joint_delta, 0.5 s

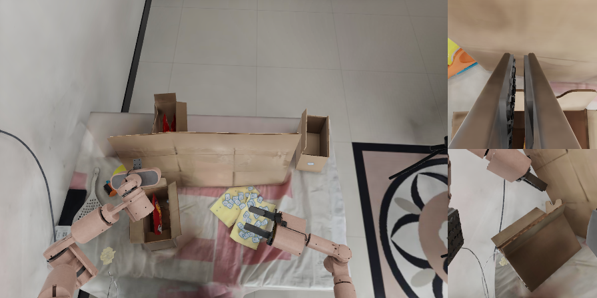R joints -93 89 90 -79 102 75 -77, 412 -42 253, 31 95 11, 84 -22 -49, 82. L joints -122 -72 143 -107 -7 97 -64, 580 353 230, 54 11 -84, 18 -98 -1, 4. Camera 26 38 1398, 49 1 -87, 3 -100 0

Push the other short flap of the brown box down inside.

R500500500500500500500499 L516502495546506446502499
